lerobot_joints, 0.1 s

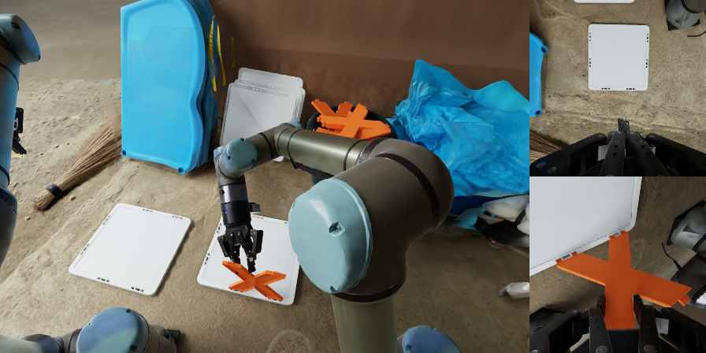R joints 124 -64 92 -63 -73 232, 191 74 146, -81 -21 -54, -15 -82 55, 41. L joints 115 -95 87 -82 -90 -53, 349 624 389, 0 0 -100, -98 19 0, 0. Camera -126 4 853, 67 4 -74, 6 -100 0
{"right_j1.pos": 124.0, "right_j2.pos": -64.4, "right_j3.pos": 92.3, "right_j4.pos": -63.1, "right_j5.pos": -73.5, "right_j6.pos": 232.3, "right_grip.pos": 47, "left_j1.pos": 115.5, "left_j2.pos": -95.4, "left_j3.pos": 86.9, "left_j4.pos": -82.2, "left_j5.pos": -90.4, "left_j6.pos": -52.6, "left_grip.pos": 0}

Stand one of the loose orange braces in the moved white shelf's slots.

{"right_j1.pos": 124.0, "right_j2.pos": -64.1, "right_j3.pos": 92.4, "right_j4.pos": -63.3, "right_j5.pos": -73.4, "right_j6.pos": 232.3, "right_grip.pos": 30, "left_j1.pos": 115.5, "left_j2.pos": -95.4, "left_j3.pos": 86.9, "left_j4.pos": -82.2, "left_j5.pos": -90.4, "left_j6.pos": -52.6, "left_grip.pos": 0}
